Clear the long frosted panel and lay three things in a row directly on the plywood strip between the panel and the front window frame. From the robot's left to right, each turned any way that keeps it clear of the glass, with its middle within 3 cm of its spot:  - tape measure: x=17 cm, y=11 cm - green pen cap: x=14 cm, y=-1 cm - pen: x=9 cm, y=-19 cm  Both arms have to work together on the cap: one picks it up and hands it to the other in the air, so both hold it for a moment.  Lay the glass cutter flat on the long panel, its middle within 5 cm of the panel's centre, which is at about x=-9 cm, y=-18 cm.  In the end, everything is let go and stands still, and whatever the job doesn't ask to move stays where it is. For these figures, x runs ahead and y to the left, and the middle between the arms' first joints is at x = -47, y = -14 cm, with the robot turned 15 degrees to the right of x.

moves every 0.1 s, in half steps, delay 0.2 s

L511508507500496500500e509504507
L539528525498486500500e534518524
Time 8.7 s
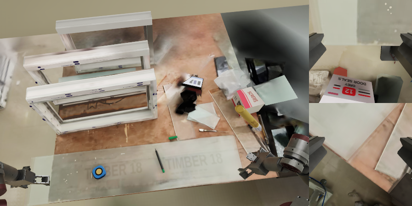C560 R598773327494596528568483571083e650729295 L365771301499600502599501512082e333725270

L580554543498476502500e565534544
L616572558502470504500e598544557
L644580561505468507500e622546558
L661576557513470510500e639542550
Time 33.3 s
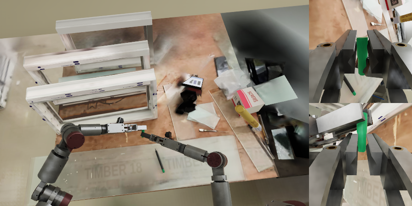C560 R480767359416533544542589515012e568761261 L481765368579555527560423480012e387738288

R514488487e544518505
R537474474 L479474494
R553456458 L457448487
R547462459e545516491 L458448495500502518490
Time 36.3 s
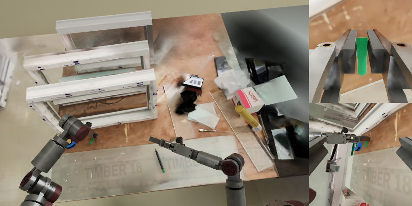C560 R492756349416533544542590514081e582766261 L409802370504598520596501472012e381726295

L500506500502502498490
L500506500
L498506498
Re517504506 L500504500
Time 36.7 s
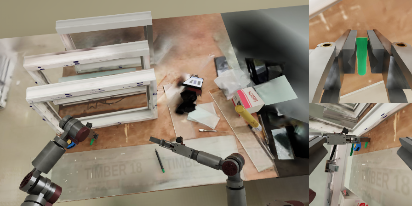C560 R492756349416533544542589514081e583766261 L410803370505598520596501471012e381726294

Re519504506 L500504500
L500504500
L500504500
L500504500
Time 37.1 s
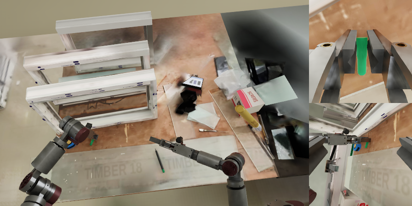C560 R492756349416533544542589514081e584766262 L410804370505598520596501471012e380727294

L500504500
L500504500
L500500500
hold
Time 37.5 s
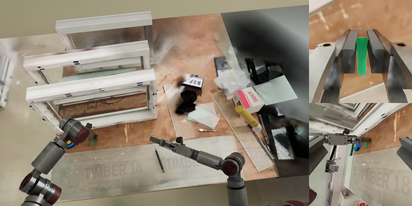C560 R492756349416533544542589515081e585766262 L410805370505598521596501471012e380727294

L500500500
L500498498
hold
hold
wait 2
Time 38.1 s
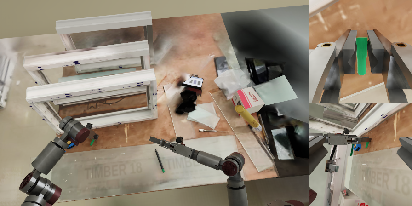C560 R492756349416533544542589514081e585766263 L410804370505598521596501470012e380727294

L498500500500500500540
L500500500500500500540
L500498500500500500540
L500496500500500500540
L500480500500500500530
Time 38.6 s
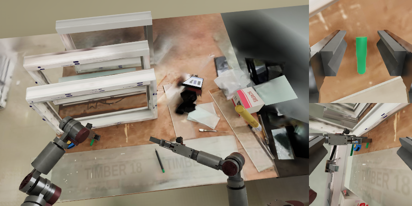C560 R492756349416533544542589514081e585766263 L410804370505598521596501471045e380727294

L500464500500500500518
L494434481502488500506
L488412460504478498500
L483406454504476498500
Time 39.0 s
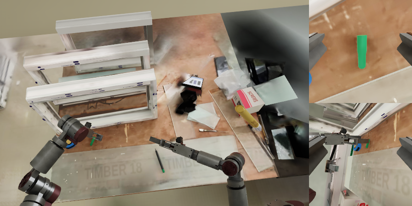C560 R492756349416533544542589514081e585766263 L410801370505598521596502471080e380726294

L482408448502476500500
L489446471502488500500
L498486496
hold
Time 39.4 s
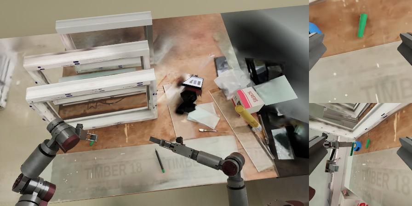C560 R492756349416533544542589514081e585766263 L407780359502597523599501490081e374726294

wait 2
R493502493500498498500e498500502
R475510475499492494500e495498507
R451522450497486488500e490498515
R434536426498480482500e486496521
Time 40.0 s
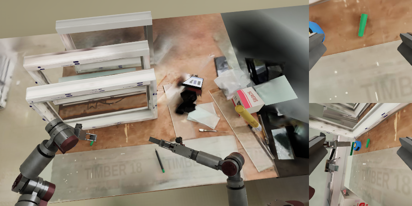C560 R490756347416534543543589515081e585766263 L407780359502597524600501490081e374726294

R430548409501474474500e481494528
R435562402502474466500e478490536
R449572404505476460500e475488541
R470582412511478455500e475486543
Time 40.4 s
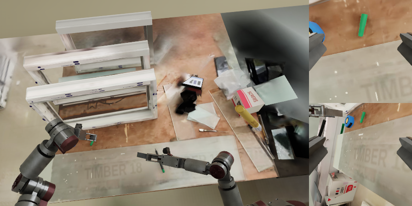C560 R477766331417548529555581521081e582765268 L407780359502597524600501490081e374726294

R494588433518482452500e477484546
R519588458522488448500e476480548
R542580489528494449500e476478550
R556566518534500452500e480476548
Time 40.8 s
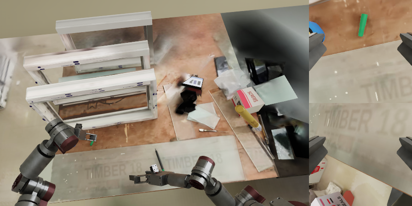C560 R472783315432569523572560534081e578763276 L407780359502597524600501490081e374726294

R565548544537506456500e481474546
R569526562539510462500e483474544
R567506570540512468500e485474541
R558490571537510474500e488474537
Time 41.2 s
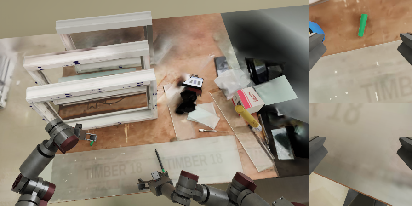C560 R486799318464582544589517541081e573757286 L407780359502597524600501490081e374726294

R547482564532508482500e491478529
R537482550526508487500e494484521
R521486529515506492500e495490511
R505492509e498496504
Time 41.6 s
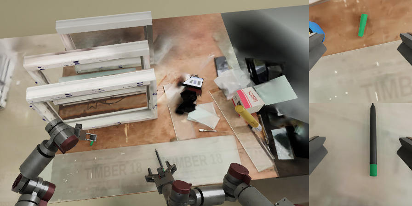C560 R498798332482573565593491535081e571753293 L407780359502597524600501490081e374726294

hold
hold
hold
hold
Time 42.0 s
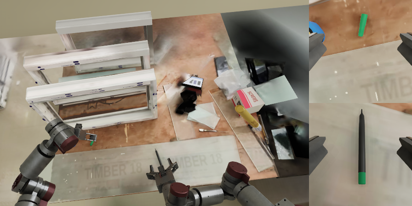C560 R500797334485571569594488533081e570751294 L407780359502597524600501490081e374726294

R500502500500500500460
R502504502500500500460
R502506502500498500460e508518479
R500506500500500500476e509522473
R502510496498502502490
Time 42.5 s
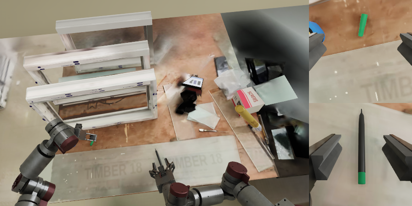C560 R500797334485571569593487533044e570752294 L407780359502597524600501490081e374726294

R502506498
R502506500
R502506500e506510485
R500506500e506512483
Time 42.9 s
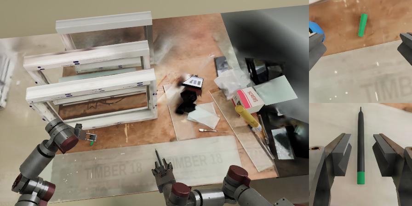C560 R500798334485571569594488533028e571754291 L407780359502597524600501490081e374726294

R500506498
R502506500
R500506502
R500506500
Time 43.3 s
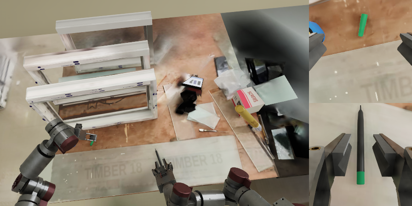C560 R500799335485571569594488533028e572756289 L407780359502597524600501490081e374726294

R502504500
R502504500
R500504500
R500506500
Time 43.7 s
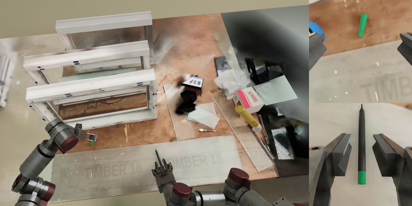C560 R500800334485571569594488533028e572756289 L407780359502597524600501490081e374726294

R500506500e505508489
R500506500e506510487
R500506498
R500504498
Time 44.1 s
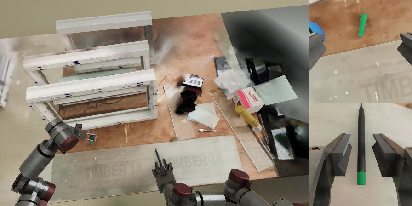C560 R500801335485571569594488533028e573757288 L407780359502597524600501490081e374726294

R500504500
R500504500
R500504500
R502504500
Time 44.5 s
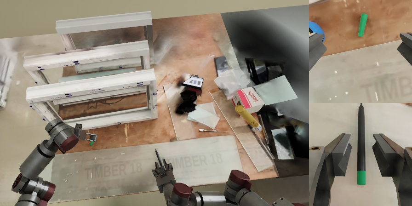C560 R500801335485571569594488533028e573757287 L407780359502597524600501490081e374726294

R500504500
R500504500
R500504500
R500500500
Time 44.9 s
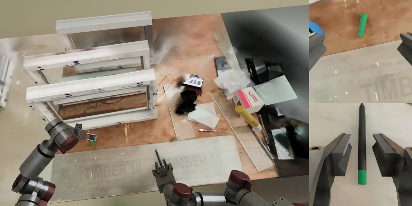C560 R500802335485571569594488533028e573758286 L407780359502597524600501490081e374726294

R500500500
hold
R500500498
R502498498
hold
R500500500500500500472
R500500498500500500472
R500500498500500500485
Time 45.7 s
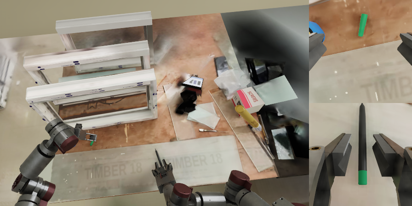C560 R500802335485571569594488533021e573758286 L407780359502597524600501490081e374726294

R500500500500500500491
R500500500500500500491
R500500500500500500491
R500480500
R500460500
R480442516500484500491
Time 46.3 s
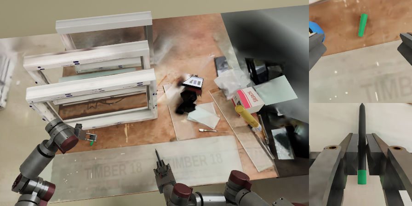C560 R501802335485571569594488533009e573757287 L407780359502597524600501490081e374726294

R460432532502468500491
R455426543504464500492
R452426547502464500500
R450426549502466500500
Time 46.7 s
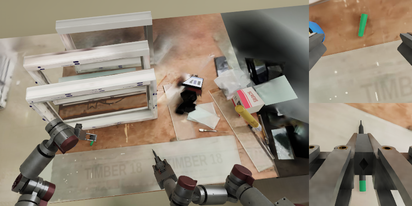C560 R497792337477571566589487544000e573754292 L407780359502597524600501490081e374726294

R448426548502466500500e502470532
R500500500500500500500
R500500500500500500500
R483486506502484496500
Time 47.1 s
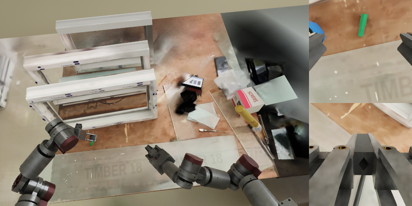C560 R486777346462570560574485565000e575746302 L407780359502597524600501490081e374726294

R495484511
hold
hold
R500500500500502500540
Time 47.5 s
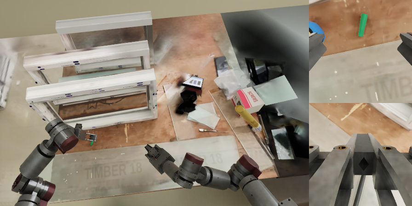C560 R485776346459570559571484568000e575747302 L407780359502597524600501490081e374726294

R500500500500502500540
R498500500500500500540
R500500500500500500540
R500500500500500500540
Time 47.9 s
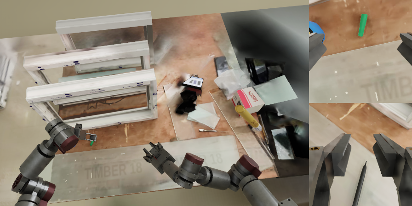C560 R485776347460570559572484568035e575747302 L407780359502597524600501490081e374726294

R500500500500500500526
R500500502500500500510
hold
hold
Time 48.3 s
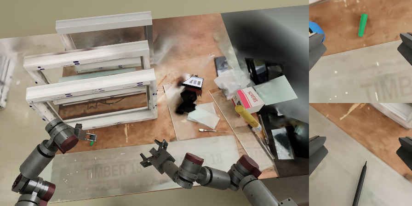C560 R485776346460570559572484568081e575747302 L407780359502597524600501490081e374726294

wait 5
R506514497498504502500e505510493
R527550489495516507500e523534470
R549586475495526511500e545558445
R559602458492528513500e555568428
R556592450493524511500e553558427
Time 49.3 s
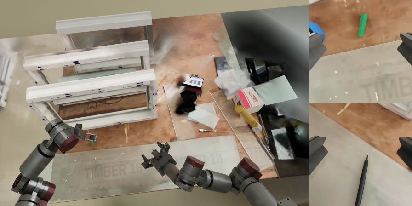C560 R487780346461570560576488564081e577750300 L407780359502597524600501490081e374726294

R539562462495514507500e536536448
R516528482e517514478
R504508496
hold
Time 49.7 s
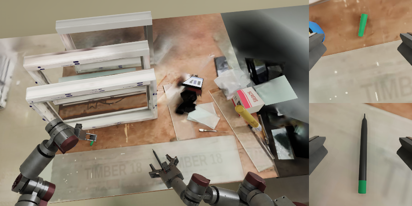C560 R498798337466570563587498550081e587761286 L407780359502597524600501490081e374726294

hold
hold
R500502500500502500460
R500504500500502500460
R500504500500500498460
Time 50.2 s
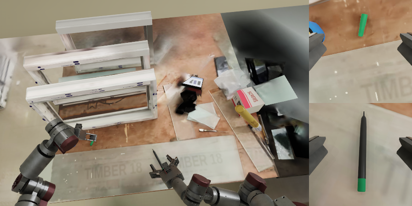C560 R498798337466570563587498550081e587762286 L407780359502597524600501490081e374726294

R502506500500500498476
R500504500500500500490
R500506502
R500506502
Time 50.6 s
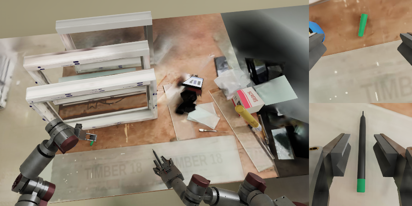C560 R498799337466569564587497549029e587762286 L407780359502597524600501490081e374726294

R502506500
R502506500
R502506500
R500506500
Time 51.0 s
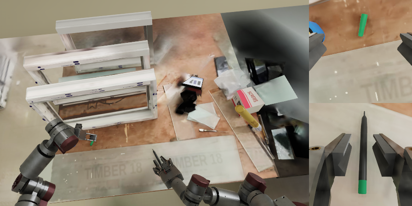C560 R498799337466569563587498550028e587762286 L407780359502597524600501490081e374726294

R500504500
R502504500
R502506500
R500506500
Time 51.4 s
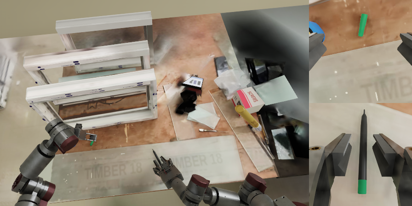C560 R498800337466569564587497550028e588762285 L407780359502597524600501490081e374726294

R500506500
R500506500
R502504500
R500504500
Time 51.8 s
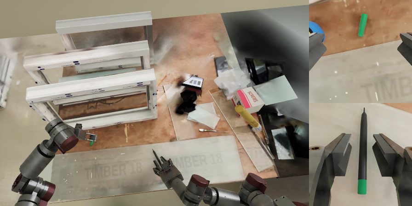C560 R498801337466569564587497550028e588762285 L407780359502597524600501490081e374726294

R500506500
R500504500
R500504500
R502504500
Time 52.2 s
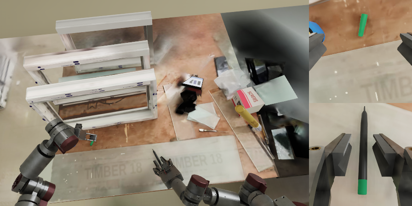C560 R498802338466569564587497550028e588762285 L407780359502597524600501490081e374726294

R502504500
R500506500
R500506500
R502504500
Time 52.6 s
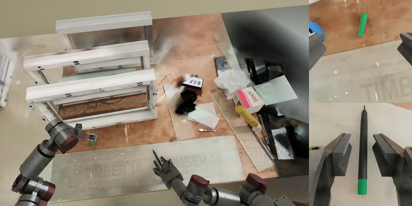C560 R498802338466569564587497550028e589762285 L407780359502597524600501490081e374726294

R500500500
hold
hold
R502500500
R502498498
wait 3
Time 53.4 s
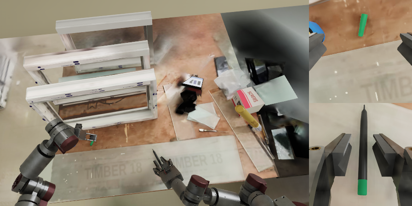C560 R498803338466569564587498549028e589762285 L407780359502597524600501490081e374726294

R502500498500500500472
R502500498500500500472
R502500500500500500485
R500500500500500500492
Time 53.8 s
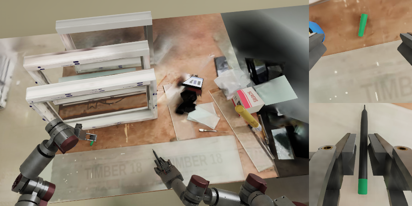C560 R498802337465569564587498550012e589762285 L407780359502597524600501490081e374726294

R500500498500500500492
R500500498500500500492
R500480500
R500460500
R478442516502484500492
R456430531504468498492
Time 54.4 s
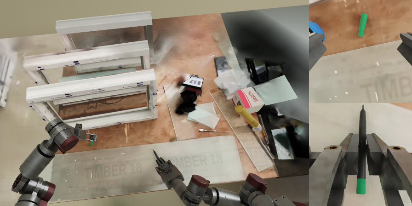C560 R499801337467570563587497549009e588761286 L407780359502597524600501490081e374726294

R453426545504464498492
R448424546504464498492
R472454531502482500492
R493484511
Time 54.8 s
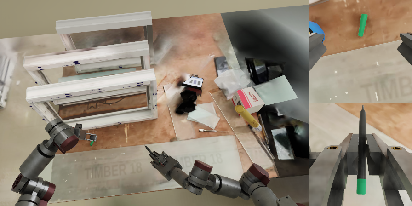C560 R490787342454569555573494569009e587756296 L407780359502597524600501490081e374726294

hold
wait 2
R498500502e498500500
R487504507500496498492e494498501
R475510511498490496492e488494503
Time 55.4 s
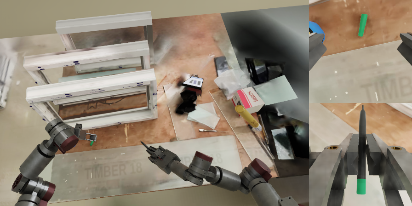C560 R487782345451569553569494572009e587752300 L407780359502597524600501490081e374726294

R462514516498486496492e481492504
R451516521498484498492e477490503
R445520526496482498492e471488505
R443520528496482498492e467486504
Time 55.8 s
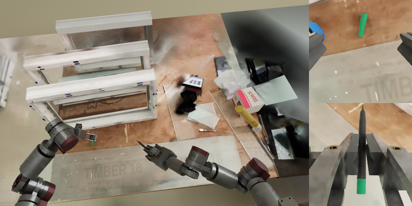C560 R482786348449571549563492577009e584751301 L407780359502597524600501490081e374726294

R440518529498482500492e465484504
R440520533500482502492e465484504
R444520536500484504492e465482504
R450520537500486504492e466482502
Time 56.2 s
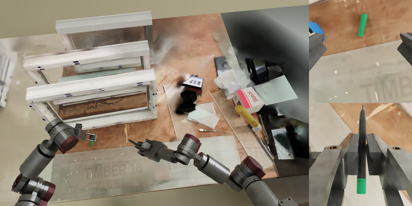C560 R470791355444573540551491586009e578748302 L407780359502597524600501490081e374726294

R457520537502490504492e466482502
R464520534504492504492e468482500
R472520533504494502492e470484501
R478520530502496502492e472484501
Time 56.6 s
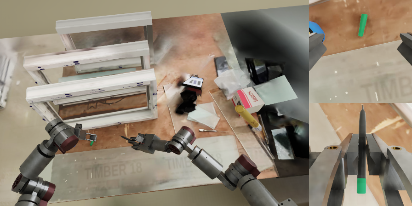C560 R462796362439571535543491590009e572745302 L407780359502597524600501490081e374726294

R483516526504498500492e478486499
R490510519e484490500
R495504509e492494499
R498502504e496498500
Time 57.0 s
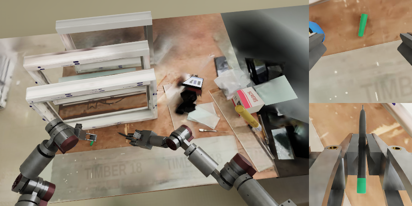C560 R457800369437570535539489591009e566742302 L407780359502597524600501490081e374726294

hold
hold
hold
hold
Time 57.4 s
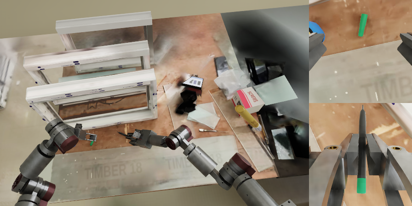C560 R457801370438570535539489591009e565741302 L407780359502597524600501490081e374726294

R498502500500498500492
hold
R500504500
R500506500
R500506500
R500506500
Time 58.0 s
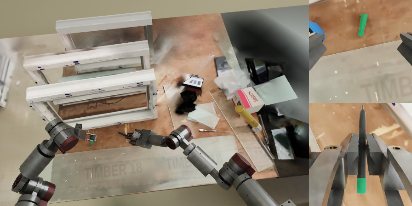C560 R456801370437569535539489592009e565741302 L407780359502597524600501490081e374726294

R500506500502498500492e495508487
R498506500e493508487
R498508496
R500506496
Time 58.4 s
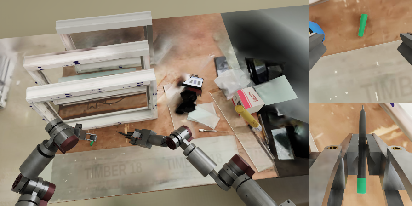C560 R456801371437569536538488592009e564741301 L407780359502597524600501490081e374726294

R500506498
R500506500
hold
R500504500
